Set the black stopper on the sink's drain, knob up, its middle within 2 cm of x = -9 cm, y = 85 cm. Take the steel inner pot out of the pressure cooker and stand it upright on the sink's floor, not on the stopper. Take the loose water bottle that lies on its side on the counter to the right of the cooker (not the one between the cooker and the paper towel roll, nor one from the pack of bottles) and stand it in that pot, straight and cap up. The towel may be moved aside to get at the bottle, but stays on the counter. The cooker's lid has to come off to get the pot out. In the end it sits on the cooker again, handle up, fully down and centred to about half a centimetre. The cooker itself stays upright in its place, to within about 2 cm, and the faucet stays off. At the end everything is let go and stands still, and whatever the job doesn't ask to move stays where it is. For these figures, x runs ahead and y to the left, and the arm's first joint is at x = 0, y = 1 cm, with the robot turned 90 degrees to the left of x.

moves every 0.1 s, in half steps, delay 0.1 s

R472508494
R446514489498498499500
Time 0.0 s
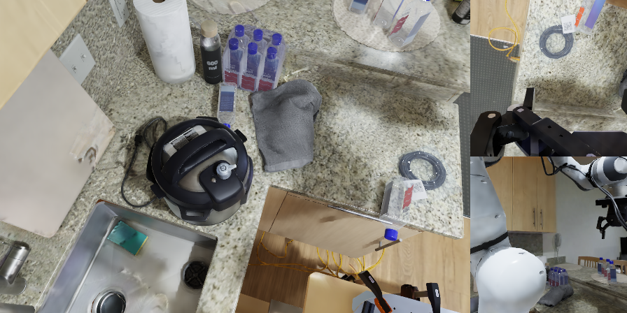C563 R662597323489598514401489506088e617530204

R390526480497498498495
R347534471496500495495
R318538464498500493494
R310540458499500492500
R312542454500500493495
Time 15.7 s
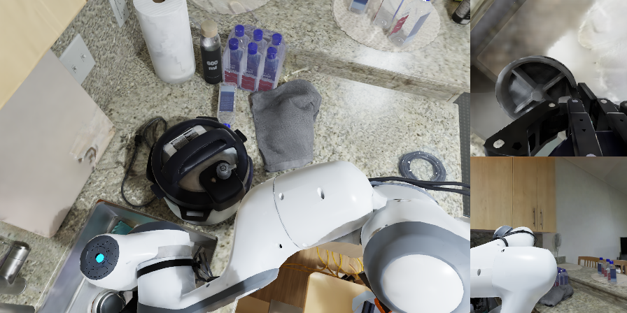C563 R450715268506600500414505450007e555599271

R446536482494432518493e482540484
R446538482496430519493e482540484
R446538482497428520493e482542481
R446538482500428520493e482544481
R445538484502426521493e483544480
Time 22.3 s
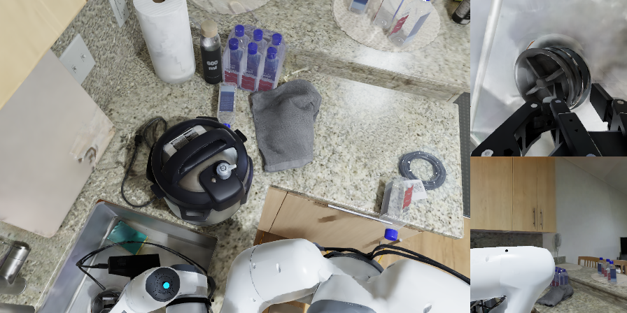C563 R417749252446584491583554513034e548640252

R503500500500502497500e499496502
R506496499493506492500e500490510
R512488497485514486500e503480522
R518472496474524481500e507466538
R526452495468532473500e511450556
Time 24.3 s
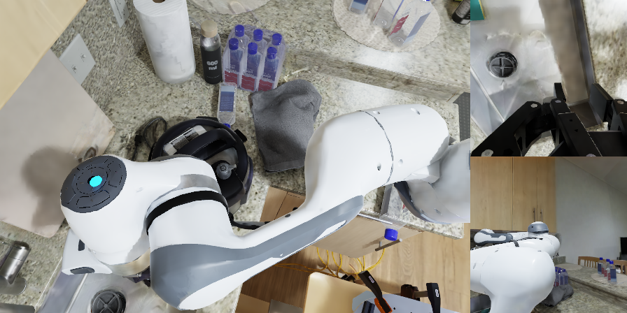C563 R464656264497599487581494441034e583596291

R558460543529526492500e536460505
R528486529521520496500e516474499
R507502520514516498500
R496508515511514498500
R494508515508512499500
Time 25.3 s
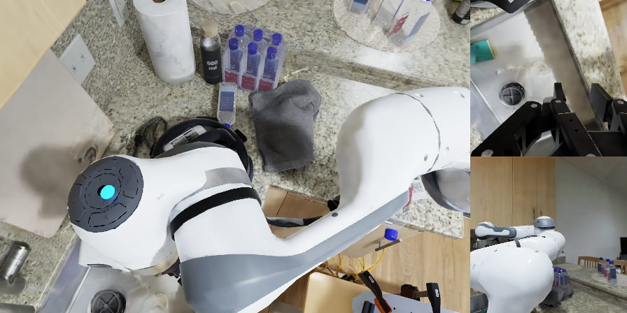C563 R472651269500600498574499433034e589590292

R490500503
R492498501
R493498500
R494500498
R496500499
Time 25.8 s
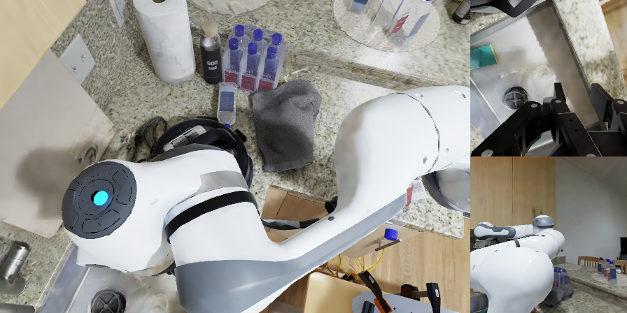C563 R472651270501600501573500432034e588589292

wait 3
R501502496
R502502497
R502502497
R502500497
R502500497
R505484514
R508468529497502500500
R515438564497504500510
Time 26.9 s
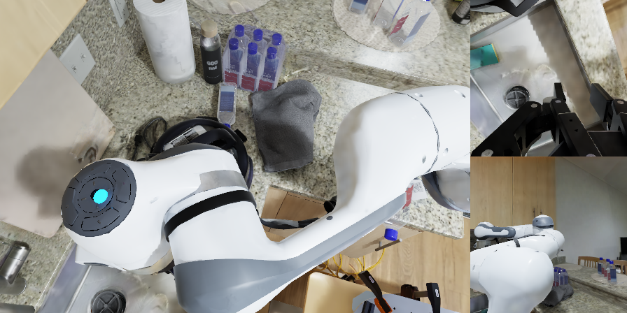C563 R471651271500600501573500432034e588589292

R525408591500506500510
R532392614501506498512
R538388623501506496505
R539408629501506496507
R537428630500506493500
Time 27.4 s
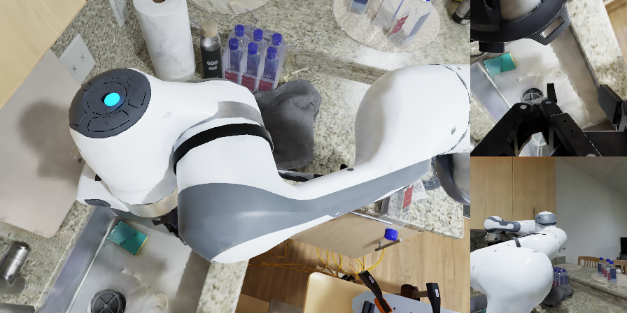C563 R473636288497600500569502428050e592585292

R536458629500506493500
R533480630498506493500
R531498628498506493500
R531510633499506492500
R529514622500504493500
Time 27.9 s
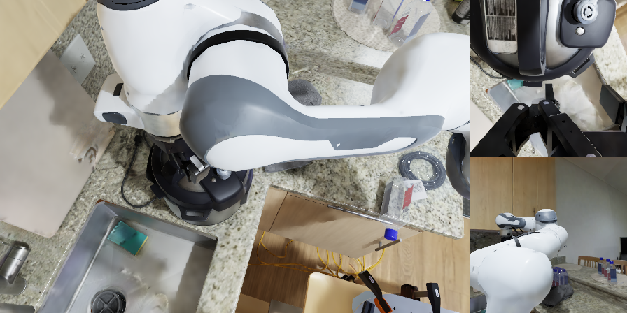C563 R476629311497600500566502425053e593583291

R526516609502504491500
R520514580502502491500
R515512556502502491500
R512512531500500490500
R511512518500500490500
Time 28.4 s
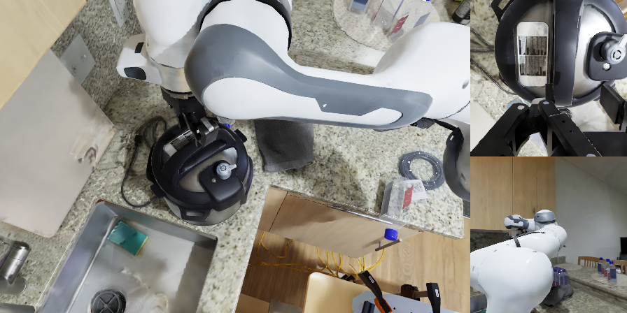C563 R479630327496600500563502423053e592583291

R512512511500498490500
R514514508502498491500
R516514509502498491500
R517514510502498491500
R514512508500498493500
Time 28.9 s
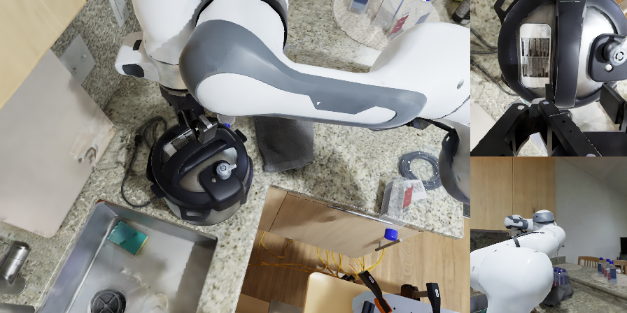C563 R479630329498600500563501423053e590584291

R508510503
R503506500
R498504499
R498504499
hold
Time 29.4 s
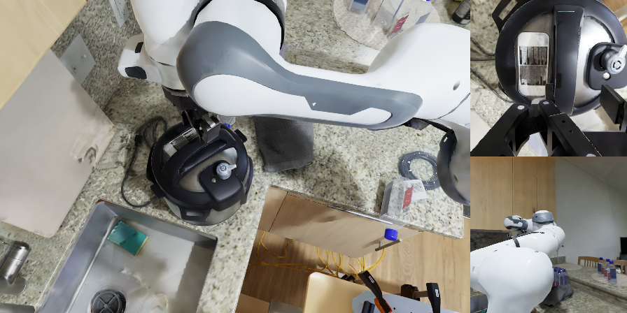C563 R480631329501600500564500423053e590584291

hold
hold
hold
hold
R498496499
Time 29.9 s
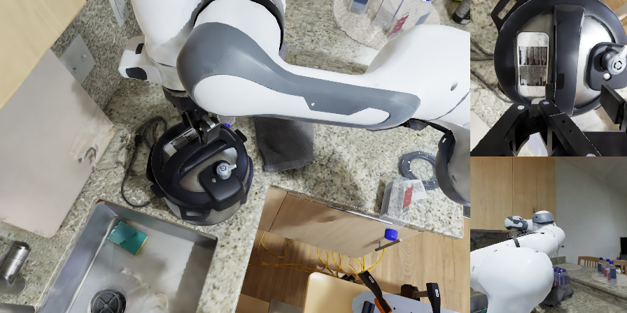C563 R480632329501600500564500423053e590585291

R498496499
R498510499
R498524499
R499550502
R497572500
R497580500
R497580500
R497566500
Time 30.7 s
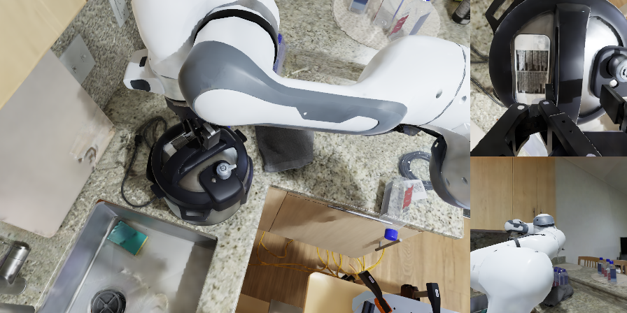C563 R480640330502600499565498424053e590588292

R500552500
R500534500
R500524500
R500514500
R500510500
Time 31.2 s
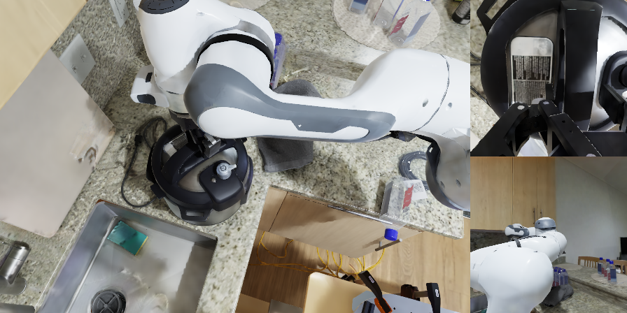C563 R480648330501600498565498424053e591592294

R500508500
R500508500
R503506500
R503504500
R503498500503502500460
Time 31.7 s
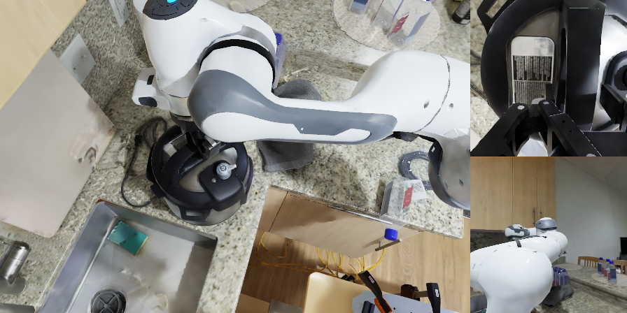C563 R480649330500600499565499424053e592592294

R503496500501500498460
R500494500501500498460
R500494503501500498462
R502494501501500498470
R502494501501500498470
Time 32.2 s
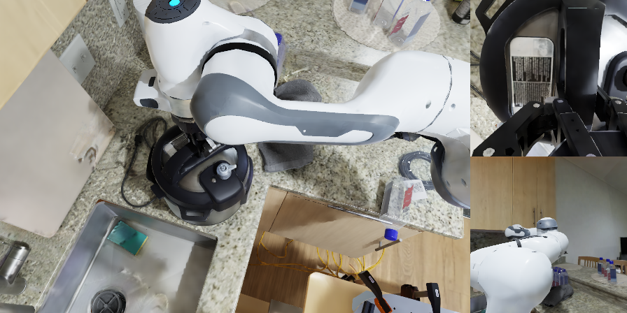C563 R480650329500600499564500423030e593592294

R502494501501500498470
R502494501
R500494500
R500494500
R500494500
R500496500
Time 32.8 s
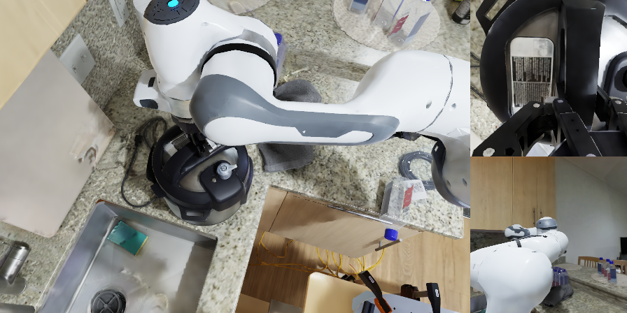C563 R480650330500600500564500423030e593592294

R498496499
R498496499
R498496499
R498496499
R498496499
R498480499
R498466499
R498436499
R498412499
R526396509498504499490
R550392520498508499490
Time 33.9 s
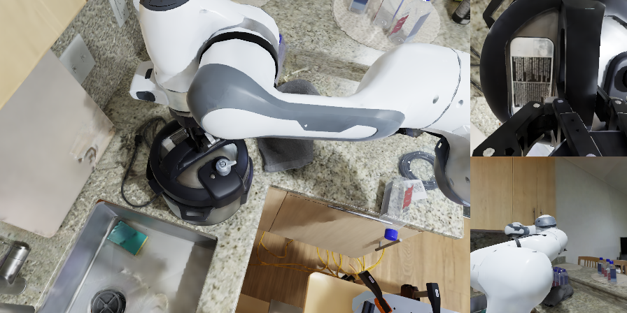C563 R480643330500600501563501423030e593589293

R599422541498516499490
R640454560497524500490
R672482571497530500490
R688498573496534502490
R688502566496534502490
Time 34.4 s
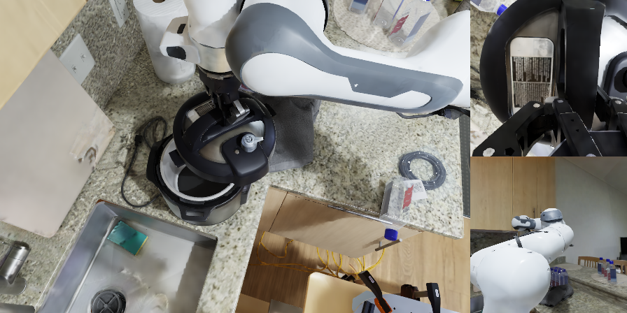C563 R502632343502600502551500414030e607582294

R680498557496534505490
R667500550498532506490
R658504549497532508490
R653514549498532509490
R650524553498530509490
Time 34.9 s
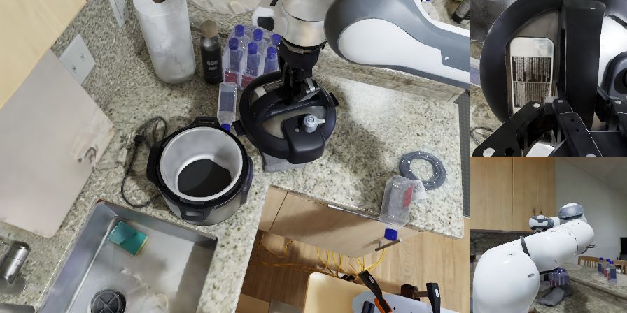C563 R533634356505600501534499406030e630583294

R647536555500530510490
R643546559502528511490
R639558564504526511490
R635566566507526510490
R631570568507524510490
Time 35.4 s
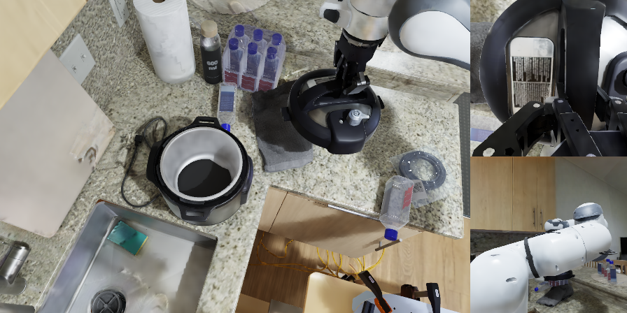C563 R565643367505600497515496401030e648587290

R630570570507524510490
R627570570507522510490
R626568572507520510490
R609578569507516510490e544540481
R589590564507512510490e534540485
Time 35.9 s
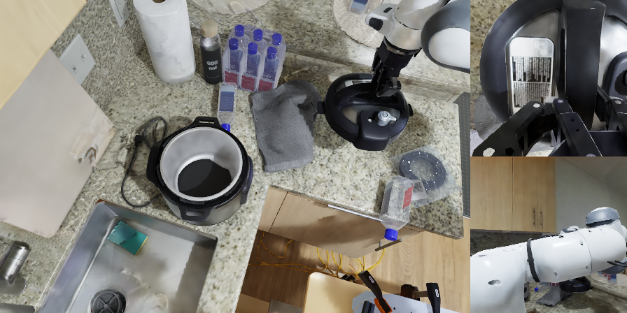C563 R596661379504600497496497400030e661595285

R554602548508506509490
R525606534508502506490
R496608522507498508490
R478608516507494508490
R471600516506494509490e494538508
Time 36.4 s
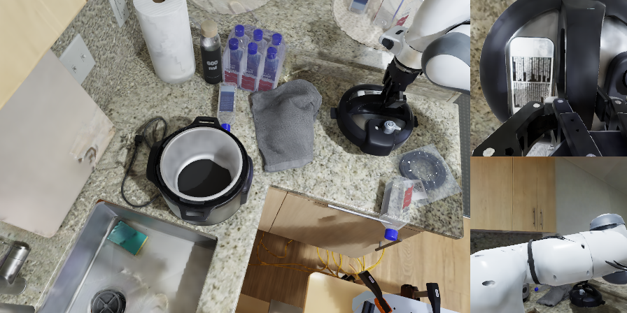C563 R607680384504600497490497401030e665600283

R468590513507494508490e490528510
R469564514507494508490
R469538512505494506490
R469514512505494506490
R467508510505492506490e488494509
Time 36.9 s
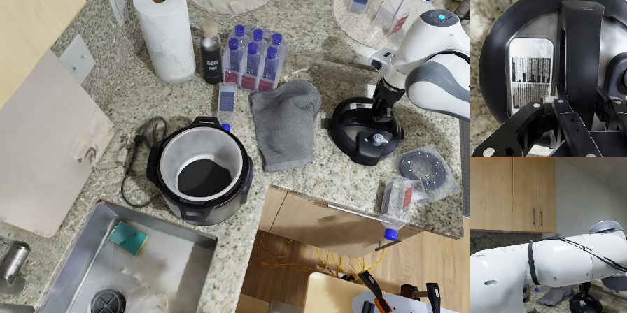C563 R607696384503600498489498401030e664604284

R467508510505492506490e490494507
R468508509504492505490
R468508506504492505490
R469508504504492505490
R469508504504494505490
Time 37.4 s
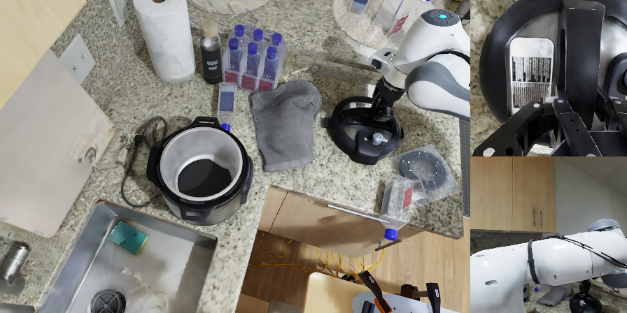C563 R607696385502600498490499401030e663603285

R469508504504494505490
R470506503502494504527
R477506500500496503527
R484506498499498502527
R496508495497498500519
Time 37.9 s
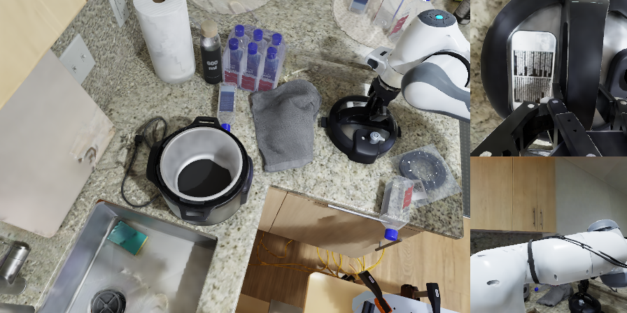C563 R603696386501600501492501400043e663603285

R506508495498500499510e500492500
R509506494e501492498
R508502496
R505498496
R501496498
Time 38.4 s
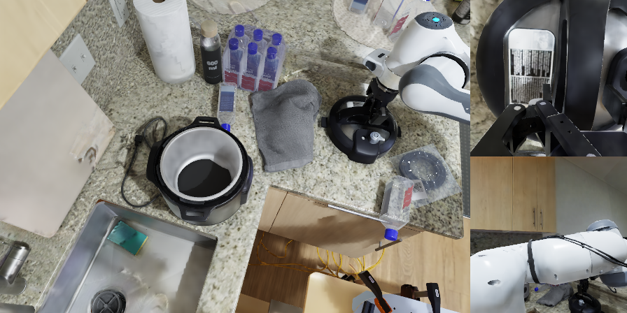C563 R603697385501600500492500400057e662603286

R501496498
hold
hold
hold
R497502498
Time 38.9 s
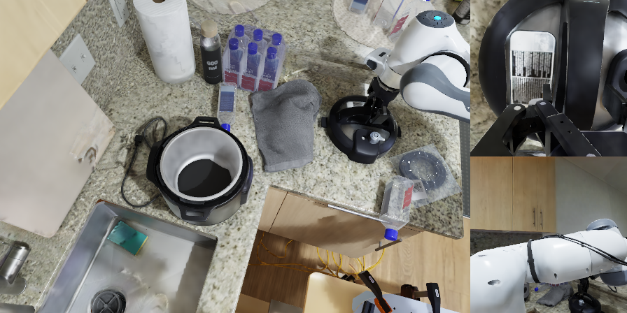C563 R603696386501600500493500400057e662602286

R497502498
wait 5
R500478500
R500458500
R497418498500502500500
R494382495
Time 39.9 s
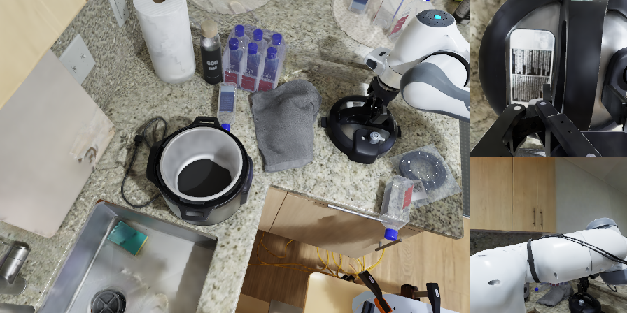C563 R603695386501600500493500400057e662601285

R462364471497516500500
R434360448497530498500
R396380422497546498494
R371398406496558495494
R359412397496564495493
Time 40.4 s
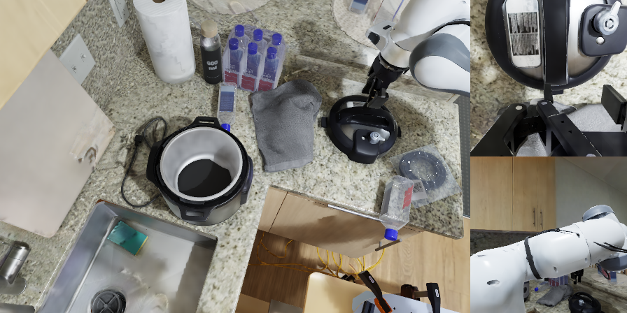C563 R590672382498600501479501402053e660590284

R354416398496568495500
R356414402496568495494
R358412406498568493500
R361414411498568493495
R362416414498568493500
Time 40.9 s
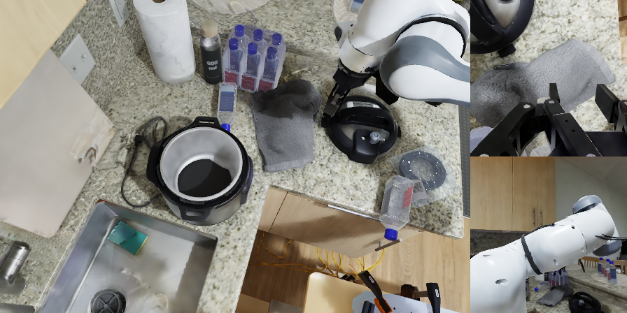C563 R558659363497600500444498417044e651580285

R365430419500566493500
R370442423500562493500
R375462427500558493500
R379474432501554496500
R381488441500552497500
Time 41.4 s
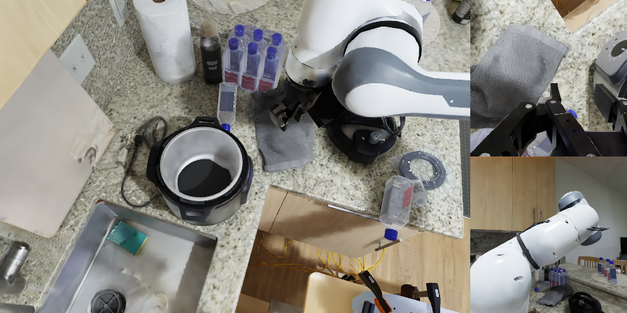C563 R529650346499600500418499443042e636573288

R382498447501550498500
R393502460500546500500
R402502467500540500500
R430496483500532500495
R451492496500524500495
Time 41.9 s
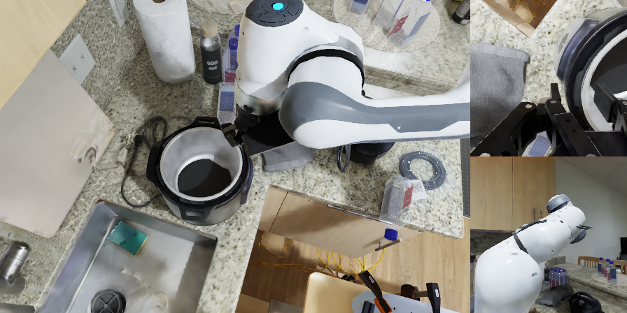C563 R508652333500600499406500465041e621571290

R475490506500518500500
R490488513500512500500
R498488513500510500500
R500490513500508500500
R500490510500506500500
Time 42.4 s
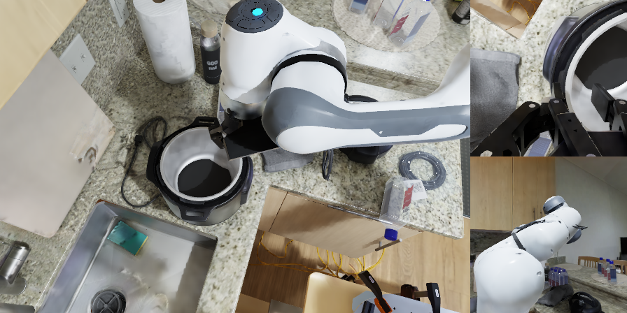C563 R503652332500600500404500471037e616571290

R498490509
R500492507
R499494504
hold
hold
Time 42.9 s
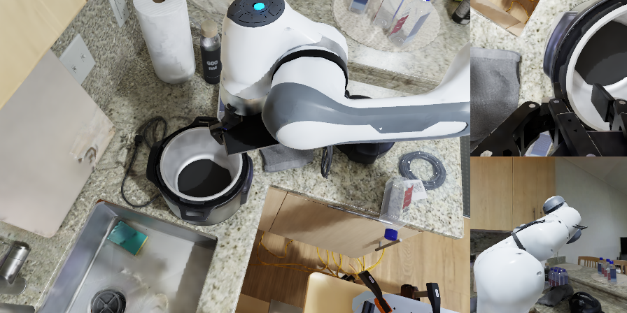C563 R503651333499600500404499474037e616571290

hold
R504500498
R504500498
R504500498
hold
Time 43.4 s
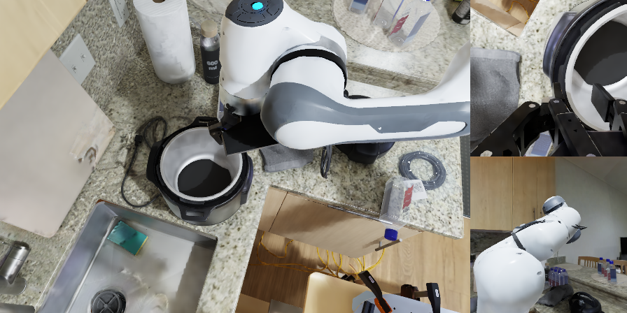C563 R503651333500600500404500474037e616571290

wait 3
R499510502
R498520503
R498540506
R496560509
R493568510
